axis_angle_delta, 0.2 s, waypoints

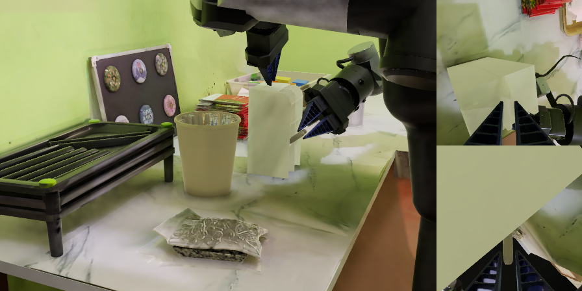R 284 -173 95, 31 86 -40, -60 -15 -79, 18. L 364 -173 203, 18 -50 -85, -8 -86 50, 15. Camera -77 886 383, 45 -85 -28, -88 -47 1

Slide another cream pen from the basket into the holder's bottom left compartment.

right position: -0.4 -1.0 0.5; rotation: 0.78 0.14 -0.61 0.2; gripper: 1.8
left position: -0.2 0.1 -0.3; rotation: 0.82 0.52 -0.22 0.6; gripper: 1.4
